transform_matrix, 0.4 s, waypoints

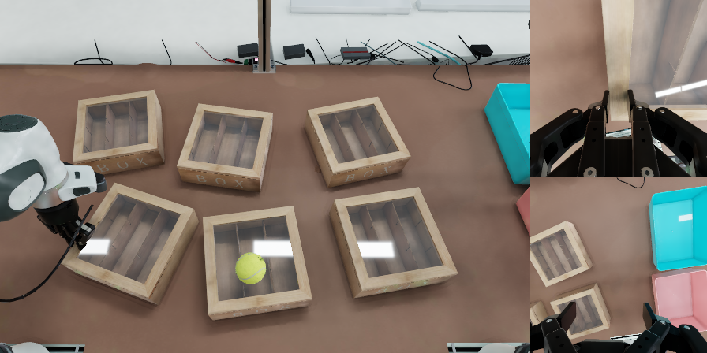R 555 -541 472, -4 1 -100, -19 -98 0, 88. L 280 447 95, -25 8 -97, -34 -94 1, 24. Camera -4 1 881, 51 0 -86, 0 -100 0
right matrix: 0.982 -0.185 -0.040 0.555 -0.185 -0.983 0.006 -0.541 -0.041 0.001 -0.999 0.472; gripper: 0.088
left matrix: 0.907 -0.339 -0.249 0.280 -0.330 -0.941 0.078 0.447 -0.260 0.011 -0.965 0.095; gripper: 0.024

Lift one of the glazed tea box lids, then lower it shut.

left matrix: 0.906 -0.339 -0.256 0.279 -0.327 -0.941 0.087 0.450 -0.270 0.005 -0.963 0.096; gripper: 0.000
